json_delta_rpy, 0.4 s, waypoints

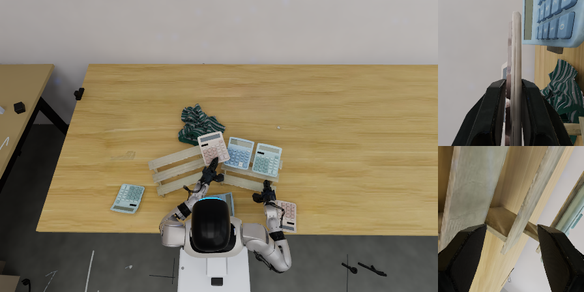R 272 -249 87, 86 -8 -50, 50 26 83, 45. L 368 -5 173, 90 -43 3, 4 1 -100, 11. Camera -166 -20 1192, 51 0 -86, 0 -100 0

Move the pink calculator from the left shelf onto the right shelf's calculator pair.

{"right": {"position": {"x": 0.8, "y": 2.0, "z": -22.0}, "rotation": {"roll": -0.1, "pitch": 0.1, "yaw": 0.2}, "grip": 0.55}, "left": {"position": {"x": -33.2, "y": -115.0, "z": -1.7}, "rotation": {"roll": 0.6, "pitch": -1.8, "yaw": -23.8}, "grip": 0.00}}
